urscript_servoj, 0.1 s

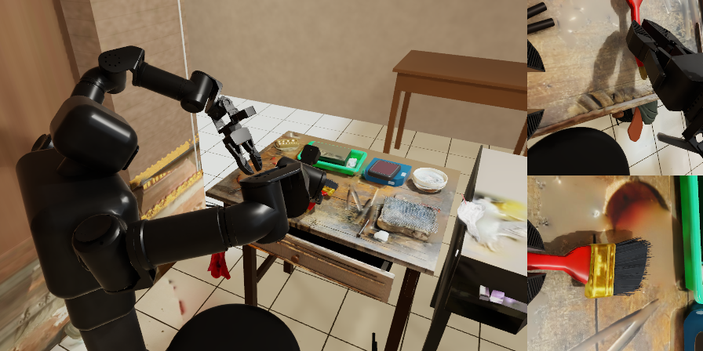R joints 74 -151 -66 -80 -122 26 -24, 664 -66 29, 64 28 -72, 40 -92 1, 18. L joints 44 144 37 -94 90 16 -40, 531 94 110, 14 -63 -77, -98 -22 0, 31. Camera -58 -822 765, 48 70 -53, 82 -57 0
servoj([1.2877, -2.6425, -1.1445, -1.3987, -2.1303, 0.4569, -0.4156]) # right
rq_move(207) # right
servoj([0.7625, 2.5047, 0.6537, -1.6381, 1.5774, 0.2829, -0.6973]) # left
rq_move(171) # left

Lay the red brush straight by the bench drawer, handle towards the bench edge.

servoj([1.3100, -2.6483, -1.1463, -1.4058, -2.1398, 0.4313, -0.4439]) # right
rq_move(255) # right
rq_move(173) # left
